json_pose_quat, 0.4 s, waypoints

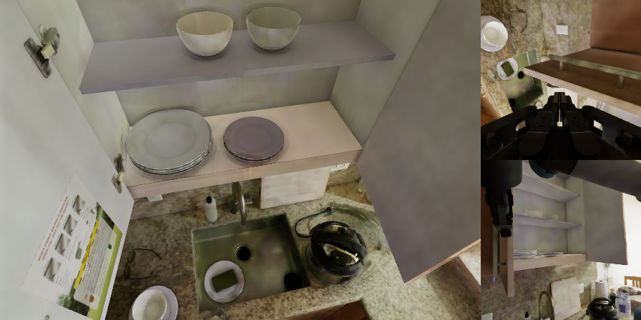R 188 346 913, 74 -33 -59, 60 -8 80, 1. Camera 147 5 1455, 63 -16 -76, -24 -97 0
{"arm": {"position": [0.188, 0.346, 0.913], "rotation": [0.399, 0.705, 0.546, 0.213], "gripper": 0.001}}

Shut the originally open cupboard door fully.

{"arm": {"position": [0.246, 0.352, 1.012], "rotation": [0.457, 0.711, 0.478, 0.241], "gripper": 0.000}}
